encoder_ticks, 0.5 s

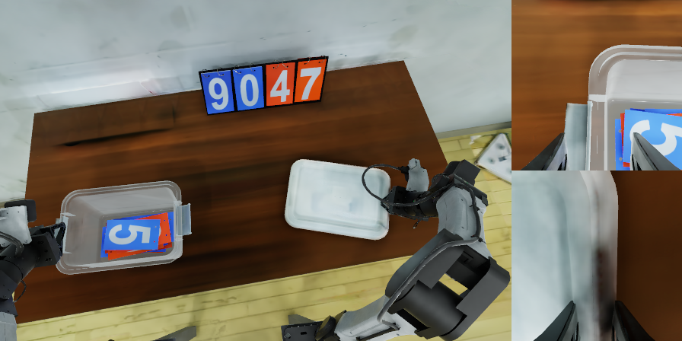R joints -45 111 75 -50 -21 -27, 302 -443 45, 30 21 -93, -25 -92 -29, 23. L joints 34 66 52 -39 22 23, 287 346 185, 68 -1 -74, 4 -100 4, 41. Camera 108 -72 853, 37 -4 -93, -10 -99 0
1538,3310,2898,1483,1806,1741,23,2432,2795,2643,1601,2303,2314,41

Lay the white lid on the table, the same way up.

1533,3339,2872,1479,1788,1736,0,2444,2785,2640,1605,2331,2329,42
